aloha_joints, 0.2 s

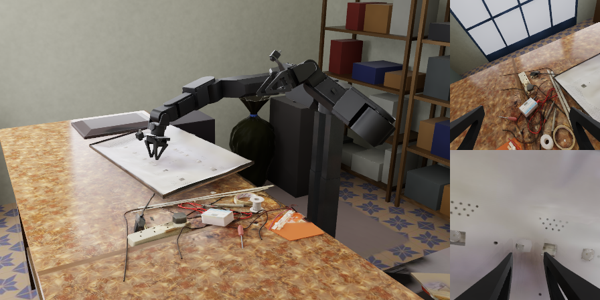R joints -81 19 92 -51 -87 -7 68, 640 -140 72, 20 9 -97, 43 -90 0, 35. L joints 91 -75 -53 142 63 44 -83, 348 302 419, 93 1 -38, -11 -94 -31, 99. Camera 999 1681 767, -33 -88 -34, -94 35 0
[1.584, -1.316, -0.920, 2.478, 1.106, 0.764, -1.440, 0.99, -1.421, 0.328, 1.602, -0.896, -1.524, -0.123, 1.192, 0.35]

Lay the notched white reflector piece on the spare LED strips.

[1.584, -1.316, -0.920, 2.478, 1.106, 0.764, -1.440, 0.99, -1.415, 0.326, 1.602, -0.901, -1.523, -0.127, 1.185, 0.35]
